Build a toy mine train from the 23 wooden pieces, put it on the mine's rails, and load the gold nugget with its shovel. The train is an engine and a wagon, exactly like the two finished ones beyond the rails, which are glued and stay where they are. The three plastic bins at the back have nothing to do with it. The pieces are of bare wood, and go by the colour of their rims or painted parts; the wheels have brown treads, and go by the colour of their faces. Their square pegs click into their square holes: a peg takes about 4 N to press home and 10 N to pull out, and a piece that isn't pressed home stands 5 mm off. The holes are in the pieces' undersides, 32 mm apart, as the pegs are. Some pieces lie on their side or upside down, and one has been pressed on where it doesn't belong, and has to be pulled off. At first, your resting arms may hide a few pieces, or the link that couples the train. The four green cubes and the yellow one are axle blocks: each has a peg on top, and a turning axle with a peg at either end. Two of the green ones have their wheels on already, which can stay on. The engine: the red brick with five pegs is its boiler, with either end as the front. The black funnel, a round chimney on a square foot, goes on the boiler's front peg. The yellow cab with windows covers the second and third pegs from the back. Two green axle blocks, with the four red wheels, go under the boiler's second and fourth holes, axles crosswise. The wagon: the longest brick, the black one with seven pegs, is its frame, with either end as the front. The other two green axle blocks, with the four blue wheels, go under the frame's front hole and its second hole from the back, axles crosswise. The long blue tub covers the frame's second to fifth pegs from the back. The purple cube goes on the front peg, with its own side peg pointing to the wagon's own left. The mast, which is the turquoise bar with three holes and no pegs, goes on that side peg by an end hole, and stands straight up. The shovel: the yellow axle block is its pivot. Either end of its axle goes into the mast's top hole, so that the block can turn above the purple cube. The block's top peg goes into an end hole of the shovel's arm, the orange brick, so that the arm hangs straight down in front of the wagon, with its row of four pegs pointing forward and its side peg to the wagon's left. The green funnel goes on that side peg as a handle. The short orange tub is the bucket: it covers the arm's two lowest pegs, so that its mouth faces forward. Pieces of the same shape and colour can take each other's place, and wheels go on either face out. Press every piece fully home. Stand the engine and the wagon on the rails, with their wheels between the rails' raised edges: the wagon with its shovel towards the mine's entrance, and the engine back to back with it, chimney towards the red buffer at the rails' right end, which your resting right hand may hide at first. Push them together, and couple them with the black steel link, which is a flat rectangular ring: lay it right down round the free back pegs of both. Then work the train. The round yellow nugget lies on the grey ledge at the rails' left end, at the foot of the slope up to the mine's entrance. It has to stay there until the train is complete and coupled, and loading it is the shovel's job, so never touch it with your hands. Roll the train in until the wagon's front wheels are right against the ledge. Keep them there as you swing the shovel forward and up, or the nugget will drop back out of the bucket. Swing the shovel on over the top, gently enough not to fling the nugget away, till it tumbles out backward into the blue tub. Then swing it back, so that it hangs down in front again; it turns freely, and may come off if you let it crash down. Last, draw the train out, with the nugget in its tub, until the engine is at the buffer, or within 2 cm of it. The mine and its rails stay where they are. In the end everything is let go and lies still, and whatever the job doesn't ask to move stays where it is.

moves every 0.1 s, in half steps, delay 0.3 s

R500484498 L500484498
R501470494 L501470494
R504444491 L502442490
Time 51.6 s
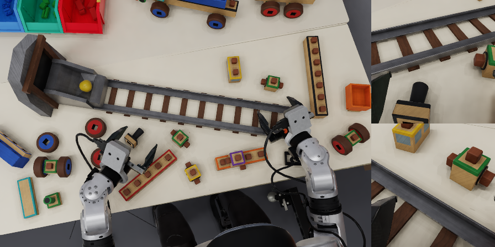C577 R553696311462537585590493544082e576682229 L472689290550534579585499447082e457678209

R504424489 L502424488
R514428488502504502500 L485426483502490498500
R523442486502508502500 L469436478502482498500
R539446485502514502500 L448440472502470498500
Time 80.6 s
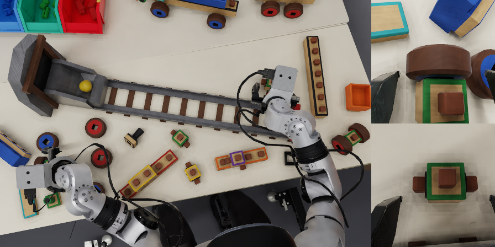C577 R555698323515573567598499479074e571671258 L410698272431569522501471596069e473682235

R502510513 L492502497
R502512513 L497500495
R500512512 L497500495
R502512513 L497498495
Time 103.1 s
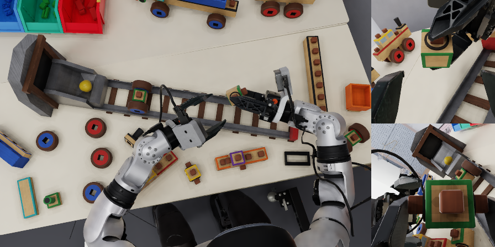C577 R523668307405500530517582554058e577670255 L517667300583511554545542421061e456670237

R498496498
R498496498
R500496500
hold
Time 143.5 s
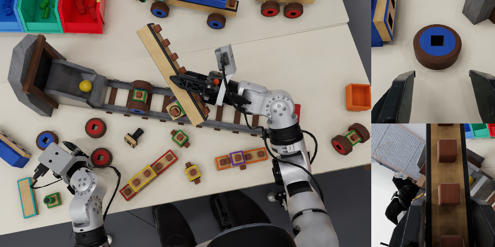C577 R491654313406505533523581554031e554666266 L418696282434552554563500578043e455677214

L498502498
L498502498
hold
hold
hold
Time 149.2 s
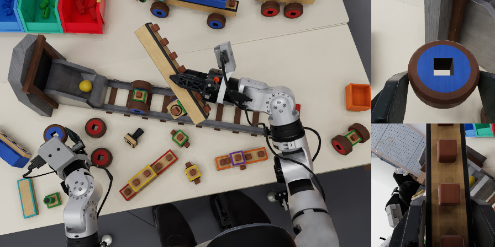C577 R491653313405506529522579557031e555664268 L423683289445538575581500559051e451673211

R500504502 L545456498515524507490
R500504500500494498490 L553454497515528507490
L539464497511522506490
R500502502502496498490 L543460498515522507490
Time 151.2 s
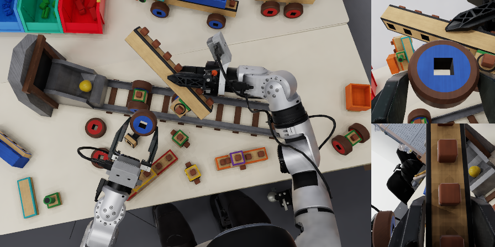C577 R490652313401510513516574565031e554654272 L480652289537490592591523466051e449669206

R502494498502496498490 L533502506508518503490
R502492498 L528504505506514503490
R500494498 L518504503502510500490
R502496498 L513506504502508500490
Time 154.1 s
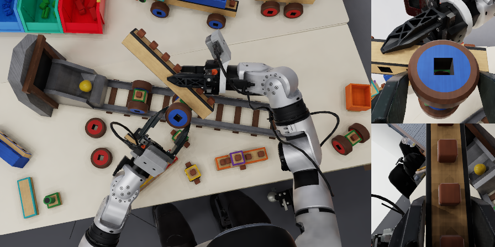C577 R490651312401510509514573567031e554652273 L496654293560485579578534447051e451673217

L504502503500498502490
L503504505
L501504504
L502504502
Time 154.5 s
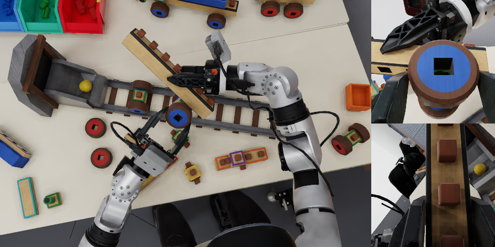C577 R490651311401510509514573567031e554652273 L496654293560485579578535447051e451673217

L499506504
L502504502
hold
hold
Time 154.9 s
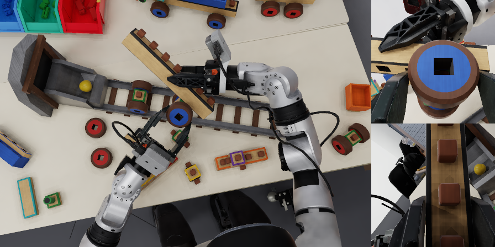C577 R490651311401510509514573567031e554652273 L496654294560486579578535448051e451673217

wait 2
R498496498 L499510506498500500490
R495492493499498504490 L498518510496500501490
R492484488501494506490 L498526512491498503490
R491476484500492510490 L496530511491496504490
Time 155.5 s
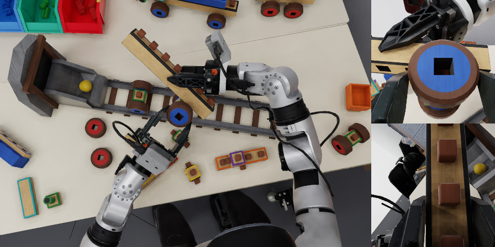C577 R490651311401511509514573567031e554652273 L496655294559486579578535448051e452674218

R489472480500490512490 L496538513487496504490
R486466477499488514490 L493544515485496505490
R488466477499488514490 L494536511487496504490
R488468477499488514490 L494534509487496506490
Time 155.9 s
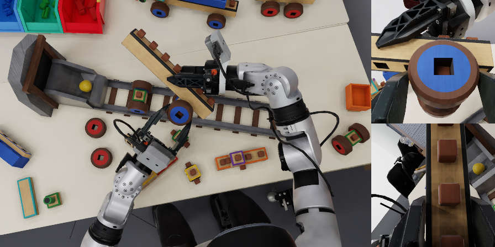C577 R489651311401511509515572567031e554652273 L496656295559486579578535448051e452674218

R486468475499488514490 L495532505487496504490
R486468475499486514490 L495532505487496506490
R487474479500490512490 L495524503491498504490
R491480484500492510490 L496520501493498503490
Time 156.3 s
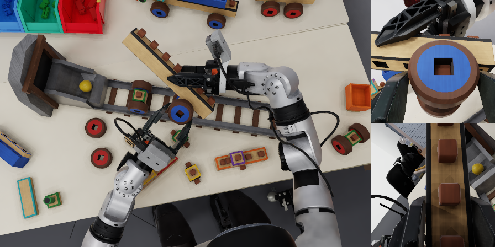C577 R490651312401512510515572567031e554652273 L497657296559485579578535448051e452674219

R492484486501494508490 L498516502493498503490
R494488491499494506490 L498510500496498501490
R495492493499496504490 L498506500498500502490
R499498496500498502490 L500500498
R498498498 L498502500500500500490
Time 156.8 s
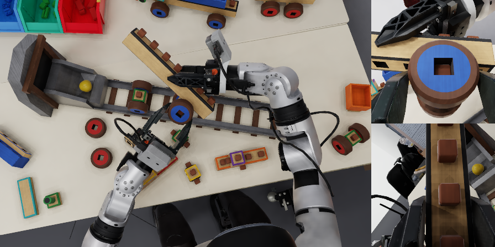C577 R490651312401511510515572567031e554652273 L497657296559485579578535448051e452674219

R496496497
R496498497
R497496495
R497496495
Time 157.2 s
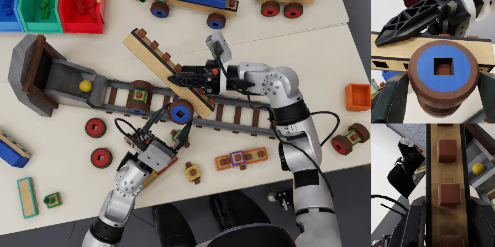C577 R490651312401511510515573567031e554652273 L497657296560486579578535448051e453674219

R496496497
R498496498
R498498498
R498496498
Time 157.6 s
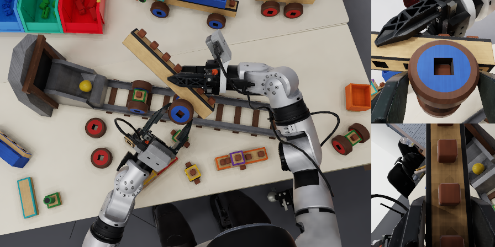C577 R490651312401511509515573567031e554652273 L497657296560485579578535448051e453675219

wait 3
L500500500498500500514
L500500500498500500514
L500502500498500500512
R502504502 L502492498
R502504502 L502490498
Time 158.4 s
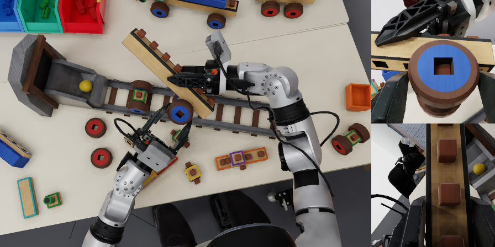C577 R490650311401510508513573567031e554652273 L496657296559486579578535448057e453675219

L502492498
R502504502 L502494498
R502504502 L492498486
L482502474
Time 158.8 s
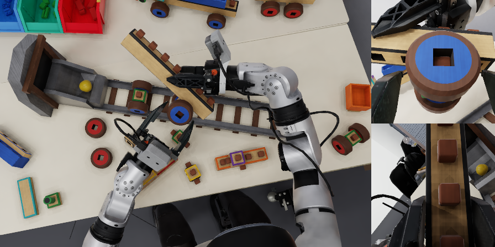C577 R489650311401510508513572568031e554652273 L496658296559487580578535448063e453675218

L466506453
L458504442
R502514500506498491490 L459504458502502502500
R502524500513496484490 L463502481499506504500
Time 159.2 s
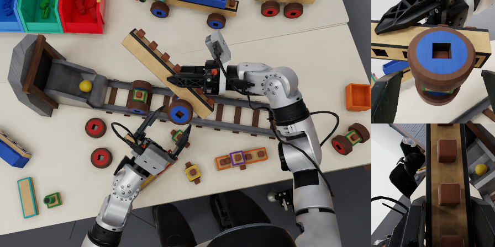C577 R489650311401510509513573568031e554651273 L494659293559487580578534448063e452674215

R504538503521492473490 L457514502493508507500
R504542503528488469490 L447532511486508508500
R506548503531488465490 L444538518484508509500
R508550503531488463490 L445536523484508509500
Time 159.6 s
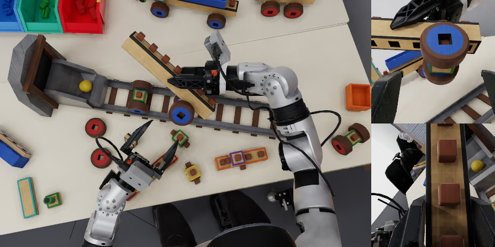C577 R490652311401514507515569571031e554651273 L488660286561489578576536445063e450671207

R508548503531488465490 L446536529482508511500
R507544505533486465490 L449538533482508511500
R507548505533488465490 L453542536480508511500
R509550508533488463490 L455544537480508511500
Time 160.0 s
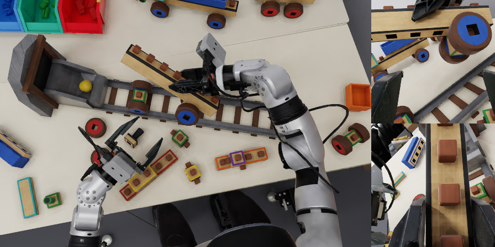C577 R490660311405532503520553582031e554648274 L479665289567499575570536438063e448668210

R509554506531488463490 L457546537478508510500
R509556506533488465490 L459546537478508510500
R504538503523492476490 L469538523482504507500
R504536503520492479490 L472534517486504508500
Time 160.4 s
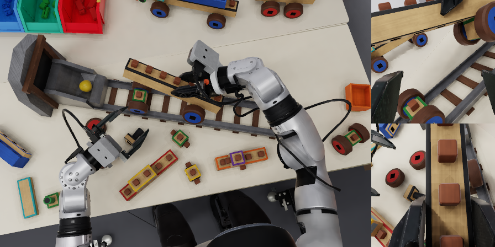C577 R491667311413549503521533592031e553647274 L472670296571510570563534431063e447667219

R505540505518494481490 L477528516488504508500
R505542507520494481490 L476524520489504506500
R505536505515494482490 L479524514489504506500
R505530505513496486490 L482522509491502504500
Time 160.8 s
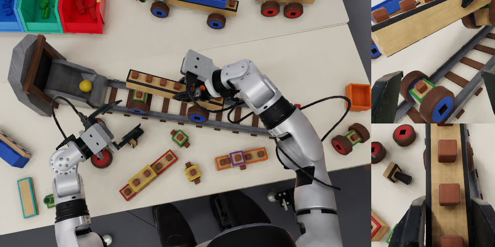C577 R492674311420560504519518596031e552647274 L468675301573519566559531425063e448666227

R505526505510498488490 L484518507493502505500
R503522507510498492490 L487514506493502503500
R503522505508498491490 L491512506493502503500
R503522505508500491490 L491512504493502503500
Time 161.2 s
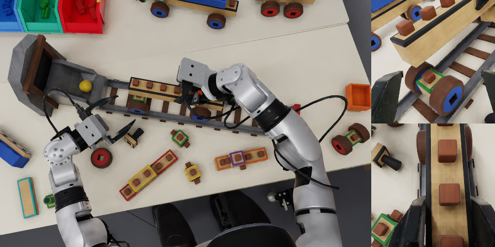C577 R492680311425566506516510598031e551648274 L465678303574524563556530423063e450664234

R507522507508500491490 L491510504495502503500
R505516507507502493490 L493508503
R503510505505500495490 L496506501
R505506505 L500504500
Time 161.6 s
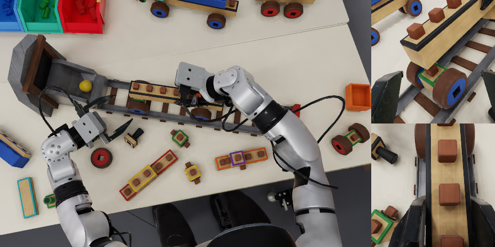C577 R492683311428569507515506599031e551649273 L463679305575526561555529421063e451663237

R505506505
R503504505
R503502507
R503502505
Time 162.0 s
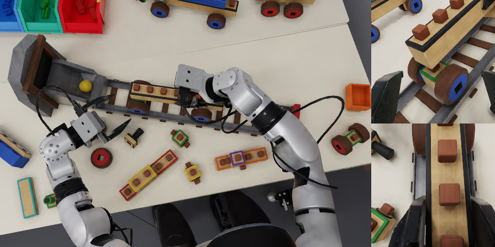C577 R492684311429570507514504599031e551649273 L462680305574527561555528421063e451663238

R503502505
hold
hold
hold
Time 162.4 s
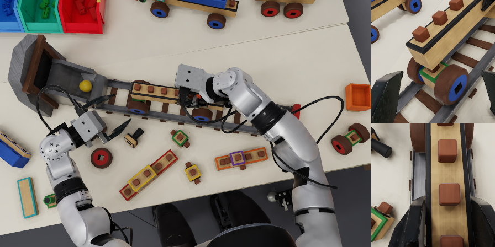C577 R493684311429570508514503599031e551650273 L462680305575527561554528421063e451663239

hold
R494500499504500503490
R491500496509502504490
R491502494508500503490
R495500495
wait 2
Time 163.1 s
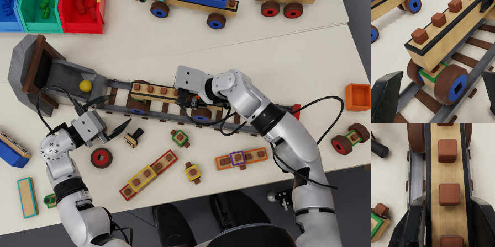C577 R492685311429570511515499599031e551650273 L462680305575527561554528421063e451662239

hold
hold
R498502498
R498504498
R498502498
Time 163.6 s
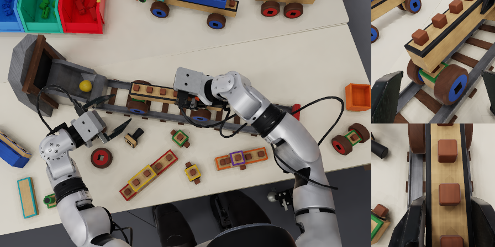C577 R492685311429570512515498599031e552651273 L462680305575527561554528421063e451662239

hold
hold
hold
hold
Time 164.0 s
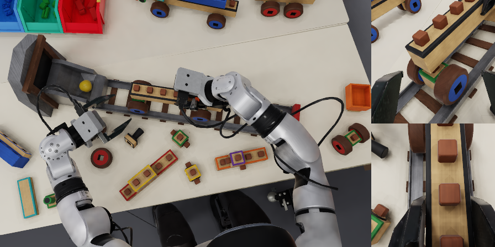C577 R492686311429569512515499599031e552651273 L462680305575527561554528421063e451662239

hold
R498504500
R498506500
R500508500
R502508502
R502508502
R502504502
R504504503
R504504503
